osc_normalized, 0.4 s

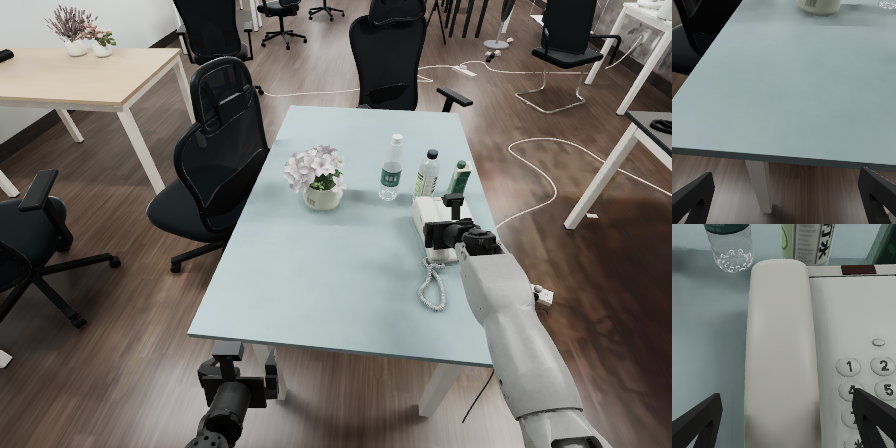R 804 -220 85, 83 11 -54, 13 -99 0, 79. L 439 232 100, 92 -3 -39, -2 -100 3, 89. Base. Camera 159 61 734, 71 0 -70, 0 -100 0

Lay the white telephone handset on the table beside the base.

[0.202, 0.029, -0.104, 0.005, -0.002, 0.002, -0.74, 0.000, 0.000, 0.000, 0.000, 0.000, 0.000, -0.99, 0.000, 0.000, 0.000]
